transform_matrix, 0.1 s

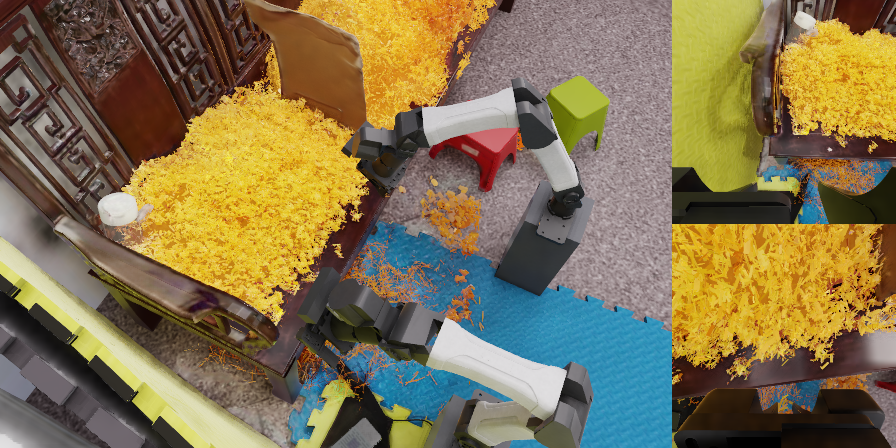R 401 -121 404, 33 -6 -94, -14 -99 2, 16. L 337 316 569, 75 2 -66, 2 -100 0, 73. Camera 149 631 1592, 23 -45 -86, -89 -46 0
right matrix: 0.934 -0.142 0.328 0.401 -0.129 -0.990 -0.062 -0.121 0.333 0.016 -0.943 0.404; gripper: 0.016
left matrix: 0.661 0.021 0.750 0.337 0.014 -1.000 0.016 0.316 0.750 0.000 -0.662 0.569; gripper: 0.073

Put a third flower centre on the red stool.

right matrix: 0.910 -0.154 0.386 0.399 -0.137 -0.988 -0.071 -0.148 0.392 0.012 -0.920 0.404; gripper: 0.012
left matrix: 0.662 0.021 0.749 0.337 0.014 -1.000 0.015 0.316 0.749 0.000 -0.663 0.569
